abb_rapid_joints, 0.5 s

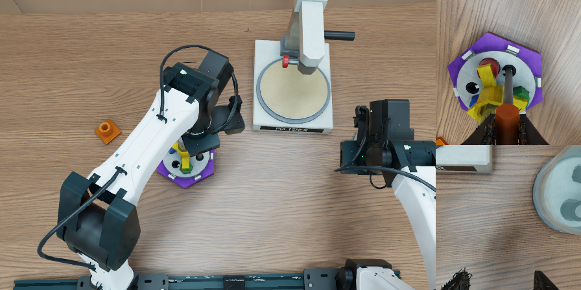R joints -1 72 52 -52 2 1, 264 -266 125, 31 -4 -95, -6 -100 2, 42. L joints -30 108 94 -77 0 42, 304 75 141, 0 -1 -100, -95 -32 0, 14. Camera 26 45 903, 33 -1 -94, -3 -100 1
T_ROB_R: MoveAbsJ [-1.0,72.4,52.1,-52.0,1.6,0.8], vmax, fine, tool0;
T_ROB_R: g_MoveTo 41.8;
T_ROB_L: MoveAbsJ [-29.7,107.5,94.2,-76.7,0.3,41.7], vmax, fine, tool0;
T_ROB_L: g_MoveTo 13.9;

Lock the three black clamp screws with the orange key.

T_ROB_R: g_MoveTo 41.7;
T_ROB_L: MoveAbsJ [-29.1,110.3,93.0,-76.9,0.3,65.6], vmax, fine, tool0;
T_ROB_L: g_MoveTo 0.0;
